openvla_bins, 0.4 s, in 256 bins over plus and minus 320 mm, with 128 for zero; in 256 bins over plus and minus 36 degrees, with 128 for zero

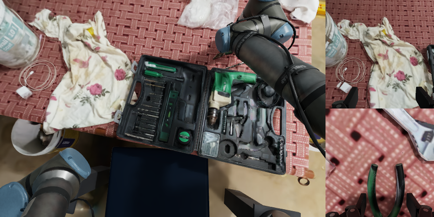R 331 -292 817, 5 23 97, 51 83 -22, 65. L -458 -147 386, 12 -23 97, 99 13 -9, 88. Camera 737, -6 -24 -97

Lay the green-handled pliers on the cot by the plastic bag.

127 125 113 129 129 128 197 128 128 128 128 128 128 255
